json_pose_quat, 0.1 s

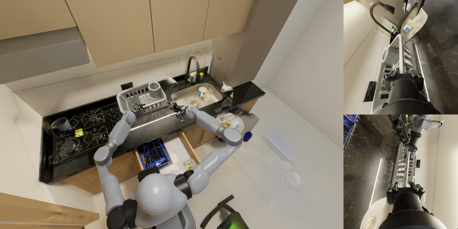R 667 -362 166, 85 28 -45, 42 16 89, 49. L 803 -182 102, 62 -61 -50, -63 -2 -77, 26. Camera -142 -11 1185, 55 -26 -80, -42 -91 0
{"right": {"position": [0.667, -0.362, 0.166], "rotation": [0.310, 0.492, 0.695, 0.423], "gripper": 0.049}, "left": {"position": [0.803, -0.182, 0.102], "rotation": [0.079, -0.511, 0.697, -0.496], "gripper": 0.026}}

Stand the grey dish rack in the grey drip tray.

{"right": {"position": [0.667, -0.363, 0.166], "rotation": [0.311, 0.492, 0.694, 0.423], "gripper": 0.050}, "left": {"position": [0.802, -0.183, 0.102], "rotation": [0.078, -0.511, 0.698, -0.495], "gripper": 0.000}}
